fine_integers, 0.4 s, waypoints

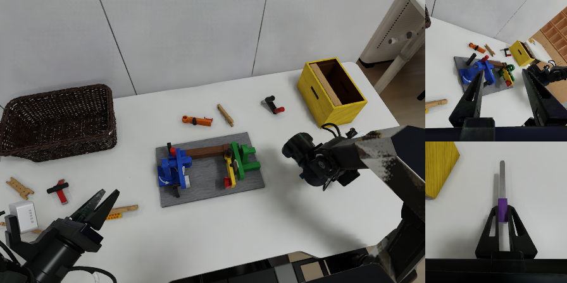R 273 -382 38, 29 -79 -54, -94 -34 -1, 12. L 231 195 226, 78 -61 -15, -40 -66 63, 50. Camera 43 44 671, 49 -11 -86, -22 -98 0
27295,-38204,3780,19319,-13617,10619,1167,23089,19489,22604,19098,236,12740,4969

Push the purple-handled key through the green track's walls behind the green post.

27540,-28566,4866,22602,-9787,12675,0,23097,19481,22594,19094,233,12747,5010
